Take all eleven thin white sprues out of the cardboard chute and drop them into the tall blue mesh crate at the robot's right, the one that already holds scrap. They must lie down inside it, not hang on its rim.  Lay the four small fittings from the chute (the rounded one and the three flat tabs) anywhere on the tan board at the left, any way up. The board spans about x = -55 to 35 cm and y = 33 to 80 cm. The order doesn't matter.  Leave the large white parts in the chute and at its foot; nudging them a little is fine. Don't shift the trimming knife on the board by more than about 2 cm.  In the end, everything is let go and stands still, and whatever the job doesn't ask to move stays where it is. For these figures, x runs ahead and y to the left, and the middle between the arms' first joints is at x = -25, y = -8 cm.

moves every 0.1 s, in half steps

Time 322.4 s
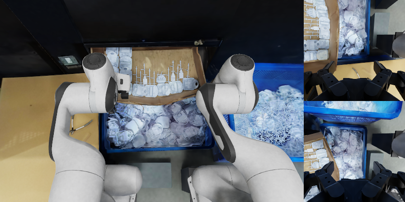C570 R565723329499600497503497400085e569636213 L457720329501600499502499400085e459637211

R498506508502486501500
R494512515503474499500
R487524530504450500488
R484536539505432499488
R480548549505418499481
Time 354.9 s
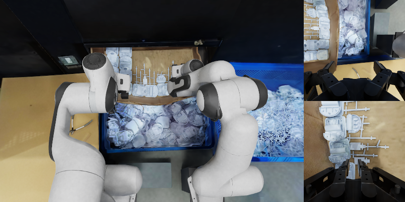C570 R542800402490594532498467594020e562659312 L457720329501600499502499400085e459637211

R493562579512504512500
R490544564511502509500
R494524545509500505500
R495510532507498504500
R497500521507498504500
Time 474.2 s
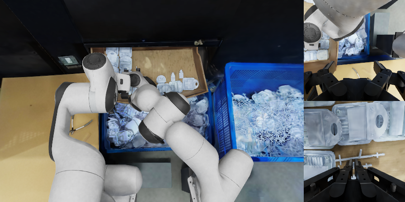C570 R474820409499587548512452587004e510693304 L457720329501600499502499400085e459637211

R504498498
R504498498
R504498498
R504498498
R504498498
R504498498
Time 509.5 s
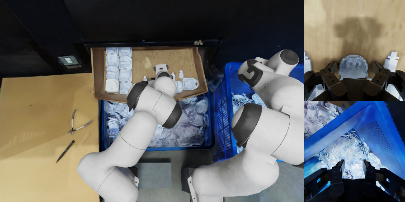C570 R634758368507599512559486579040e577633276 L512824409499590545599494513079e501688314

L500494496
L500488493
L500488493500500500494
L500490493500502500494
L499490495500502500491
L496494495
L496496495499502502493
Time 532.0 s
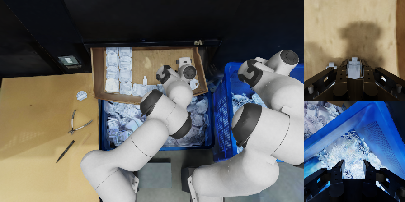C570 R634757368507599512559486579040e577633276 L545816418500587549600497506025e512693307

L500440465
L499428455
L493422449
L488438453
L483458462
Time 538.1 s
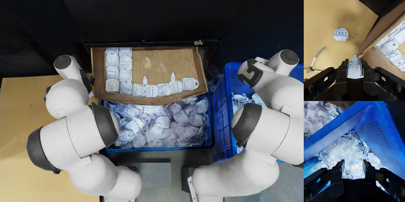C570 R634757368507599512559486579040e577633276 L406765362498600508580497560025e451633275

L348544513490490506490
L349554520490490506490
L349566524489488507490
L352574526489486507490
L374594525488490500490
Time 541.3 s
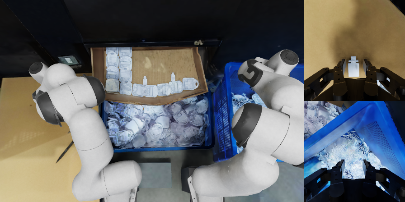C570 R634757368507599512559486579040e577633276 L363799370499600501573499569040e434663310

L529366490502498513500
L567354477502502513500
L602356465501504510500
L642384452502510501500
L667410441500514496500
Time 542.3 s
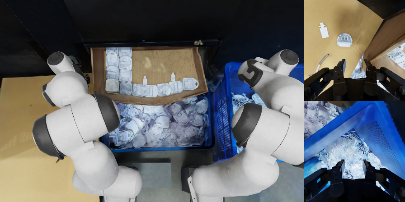C570 R634757368507599512559486579040e577633276 L405768365501600504583497555040e451636281

L684482465506518497500
L683494481509522501500
L682502491513528505500
L679512504514530508500
L676520509514530508500
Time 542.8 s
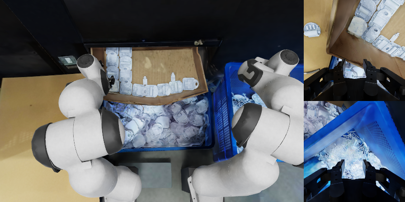C570 R634757368507599512559486579040e577633276 L438767366503600509592494539040e456632272

L673524514514530508500
L668526518514530508500
L664530521513528510500
L661536526513528510500
L662540528513528510500
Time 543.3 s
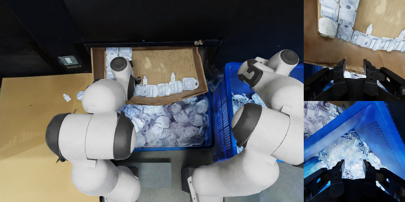C570 R634757368507599512559486579040e577633276 L470769370503599517598494519040e463633275

L662542536513528510500
L663542543513530510500
L665542547514530508500
L660554555515530509500
L656564562518530508500
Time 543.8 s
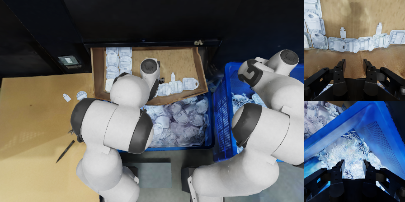C570 R634757368507599512559486579040e577633276 L500775377503597523600497498040e475639283

L642584575521516508500
L628602585523504504500
L608620596526492504500
L591630605527488502500
L575628605527488502500
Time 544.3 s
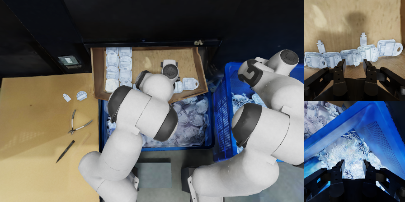C570 R634757368507599512559486579040e577633276 L521792391502594535600499497040e493655296

L566620600528488500500
L556600589526488499500
L552582577524490498500
L545558561520492498500
L539540548517494499500
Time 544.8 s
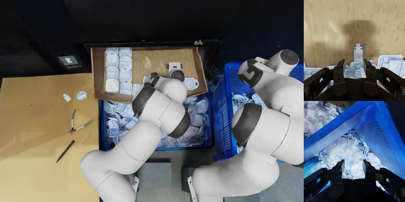C570 R634757368507599512559486579040e577633276 L529810404500590544600499502040e507676303

L528518535513494498500
L519504523511496497500
L515496514508496498500
L510492506508498498500
L510494503508498498500
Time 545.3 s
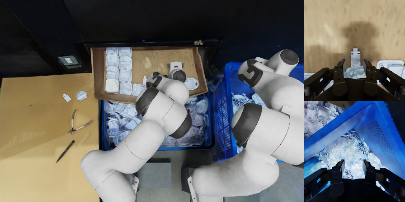C570 R634757368507599512559486579040e577633276 L531812407499589547600499503040e509681304

L511494502507498500500
L510498499
L506500497
hold
hold
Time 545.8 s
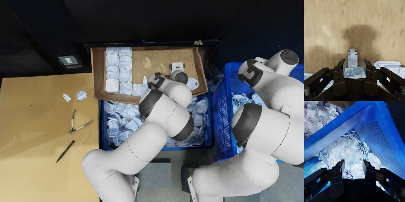C570 R634757368507599512559486579040e577633276 L533811407499587549600499504040e511682302

L493500500
L495500501
hold
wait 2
L498502508
L494504518
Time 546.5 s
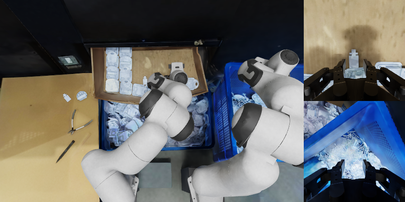C570 R634757368507599512559486579040e577633276 L532811408499587549600499504040e511683303

L494514526
L496520530
L501526531
L504528528
L508528526
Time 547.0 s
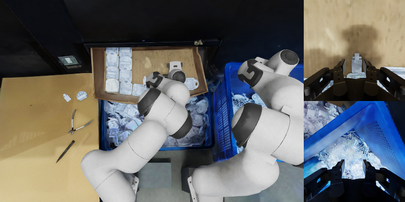C570 R634757368507599512559486579040e577633276 L530814411498587550600499506040e510685305

L510524522
L510518518
L509516517
L507516516
L506514513
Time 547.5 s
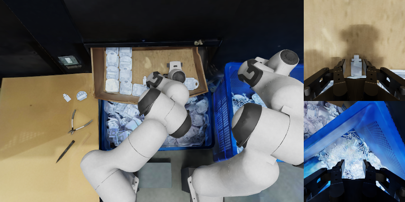C570 R634757368507599512559486579040e577633276 L530816413499586550600499505040e510688306

L506512513
L507510511
L507508511
L507506509
L507506509
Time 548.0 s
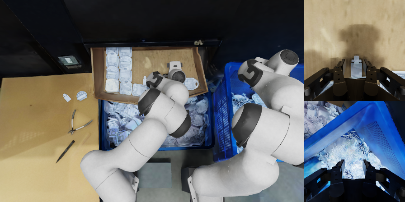C570 R634757368507599512559486579040e577633276 L530817413499586550600499505040e510689307

L507506509
L507504509
L505504508
L503502506
hold
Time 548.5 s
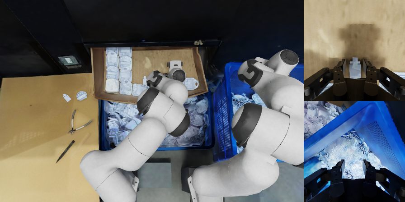C570 R634757368507599512559486579040e577633276 L531818415499587549600499504040e509690308

hold
hold
hold
hold
hold
L499498497500500500460
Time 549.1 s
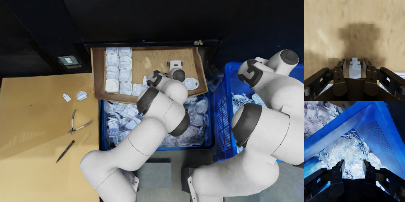C570 R634757368507599512559486579040e577633276 L531818415499587549600499504038e509690308

L499498497500500500460
L499498497500500500463
L499500497500500500475
L499498497500500500475
L499498497500500500475
L498488492
L499480486
L498460476
L498440464
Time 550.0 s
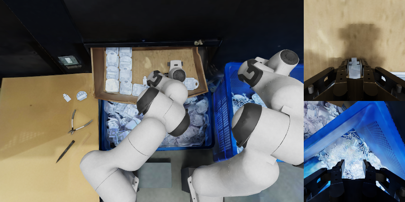C570 R634757368507599512559486579040e577633276 L532817414499587549600499504025e509689307

L498428457
L494422452
L492438458
L487458467
L486478476
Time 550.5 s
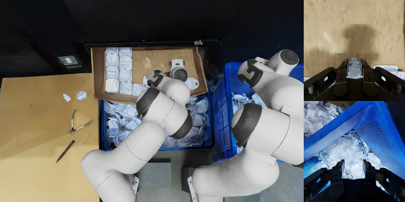C570 R634757368507599512559486579040e577633276 L533808410500587549600498503025e510680303

L487488483
L488492486
L491490488
L494488490
L497488494
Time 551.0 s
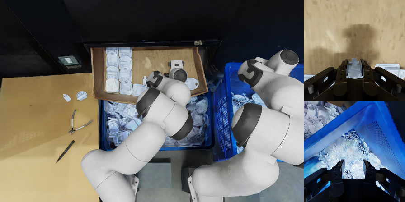C570 R634757368507599512559486579040e577633276 L531807408499587549600499504025e510679303

L500490496
L499494497
L500500500
hold
L501504503
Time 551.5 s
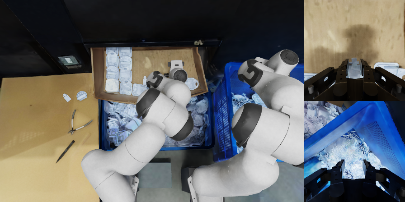C570 R634757368507599512559486579040e577633276 L531806408499587549600499504025e510678302

L501504503
L501504503
L501504503
L501504503
L501504503
L501504503
L501504503
L501504503
L501504503
L501504503
L501502503
L502502504
L502500504
L502500504
L502500504
L491482488496502500490
L480466472491504499490
L457434440483508501490
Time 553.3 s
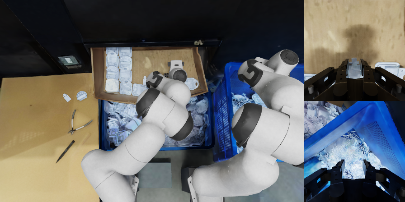C570 R634757368507599512559486579040e577633276 L530806408499587549600499503025e508676301

L437404407474510501490
L413382379468512502490
L400370362464514502490
L381376360467512501490
L368388362468508500490
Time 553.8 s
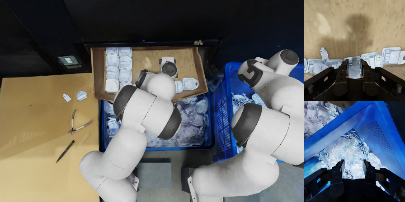C570 R634757368507599512559486579040e577633276 L517791396500593537600501498025e495657297

L352412373472492497490
L343432384475480495490
L337450399480474495490
L336462408482472494490
L334468416482470494490
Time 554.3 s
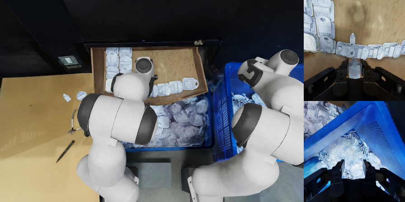C570 R634757368507599512559486579040e577633276 L485778382498597525599499512025e475640287

L335468418483470493490
L338468420483470493490
L342466421485472491490
L347466421485472491490
L350466423485472491490
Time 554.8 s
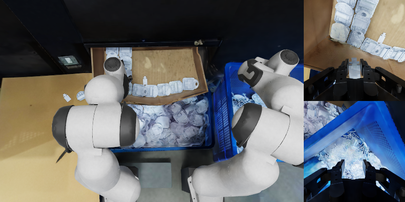C570 R634757368507599512559486579040e577633276 L451773374497598517595498531025e463635280

L352468424486470489490
L354472425486470489490
L354480428486470489490
L354488432485470491490
L354496441488472493490
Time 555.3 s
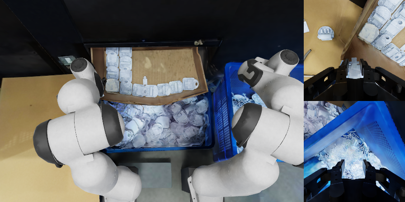C570 R634757368507599512559486579040e577633276 L419770364497599511586497550025e454633276

L353504450489476496490
L350518455489478498490
L346532458488478500490
L344542461487478502490
L342548465487476502490
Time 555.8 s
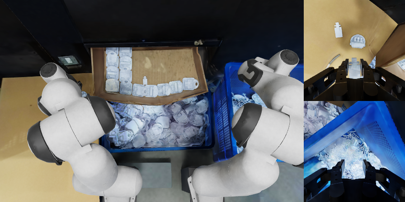C570 R634757368507599512559486579040e577633276 L392770357496600509578498562025e449635279

L343554467486476504490
L342556469486474504490
L354570472487476499490
L368584475487478495490
L404602482490486489490
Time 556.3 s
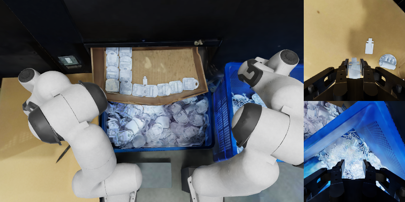C570 R634757368507599512559486579040e577633276 L360780351492600503566503575025e439646295

L434614489492494486490
L467606497493498484490
L490592501495500485490
L501566505495500488490
L508544507499500490490
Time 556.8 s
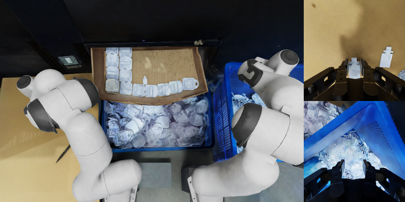C570 R634757368507599512559486579040e577633276 L353798349497600500565502576025e430658305

L509526505500500493490
L506516501500500493490
L505510499
L504508498
L505506499499500495515
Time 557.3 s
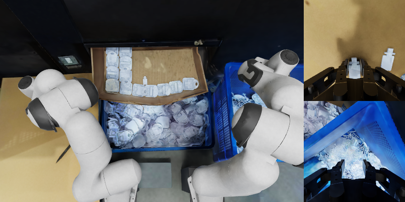C570 R634757368507599512559486579040e577633276 L353801350498600500565501576025e429661306

L506506497499500495515
L506504497499500495515
L506504497499500495507
L506504497
L506502497
